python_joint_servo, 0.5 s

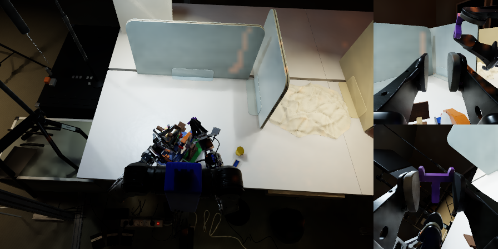R joints -3 9 -14 109 66 13 -3, 328 -37 348, 82 47 32, 50 -33 -80, 39. L joints -4 -28 35 90 -19 -14 -40, 306 53 301, 64 -64 42, -69 -72 -5, 24. Camera -200 -13 1278, 48 1 -88, 4 -100 1
right.servo_j([-0.053, 0.165, -0.250, 1.907, 1.158, 0.235, -0.052])
right.gripper.move(0.039)
left.servo_j([-0.076, -0.488, 0.604, 1.572, -0.327, -0.238, -0.696])
left.gripper.move(0.024)

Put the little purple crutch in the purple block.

right.servo_j([-0.050, 0.172, -0.257, 1.903, 1.163, 0.230, -0.042])
right.gripper.move(0.026)
left.servo_j([-0.235, -0.325, 0.692, 1.339, -0.147, -0.241, -0.966])
